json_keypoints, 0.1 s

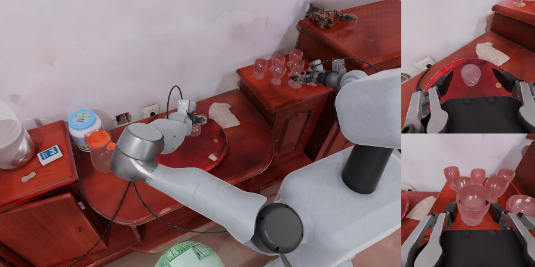R 624 -402 227, 86 7 -50, 7 -100 -1, 62. L 664 113 136, 61 -45 -65, -60 -80 0, 88. Camera -151 453 1053, 59 -27 -76, -42 -91 0
{"right": {"points": [520.9, -410.4, 287.1, 621.4, -361.5, 227.4, 627.5, -443.0, 226.7]}, "left": {"points": [591.4, 167.4, 213.7, 632.2, 69.6, 135.5, 696.8, 156.5, 135.5]}}

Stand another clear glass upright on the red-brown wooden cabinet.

{"right": {"points": [526.1, -422.8, 260.5, 627.2, -384.1, 200.2, 631.7, -446.1, 200.1]}, "left": {"points": [592.6, 171.1, 209.6, 633.5, 74.2, 130.2, 697.8, 161.7, 130.9]}}
